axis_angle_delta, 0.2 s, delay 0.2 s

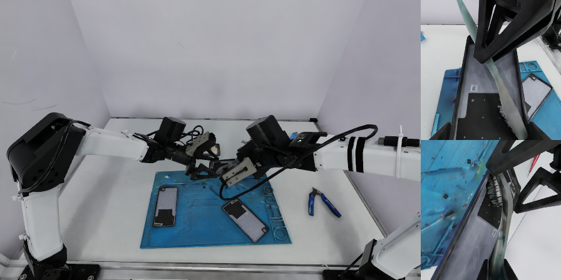R 296 -85 170, 56 42 -71, 47 54 70, 14. L 296 -7 141, -6 -92 -40, -100 5 3, 73. Camera -168 5 656, 76 1 -65, 2 -100 1

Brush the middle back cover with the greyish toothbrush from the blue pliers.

right position: 3.0 -2.4 0.5; rotation: -0.44 0.12 0.89 1.4; gripper: 0.0
left position: 0.0 0.0 0.0; gripper: 6.3
